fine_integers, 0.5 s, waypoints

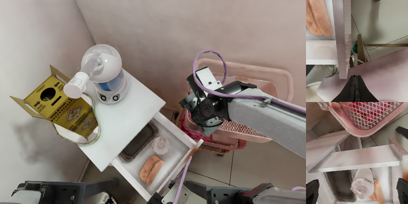R 269 -175 258, 15 7 -99, -77 -62 -16, 89. L -28 -56 219, -1 0 -100, -63 -77 0, 0. Camera 83 -38 812, 40 3 -92, 3 -100 -2
26923,-17462,25806,-27102,13099,-1638,8898,-2756,-5590,21909,-29590,10554,89,0

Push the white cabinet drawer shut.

28868,-20807,27917,-27198,12514,-1279,8960,1087,-9628,17496,-29446,10884,92,0
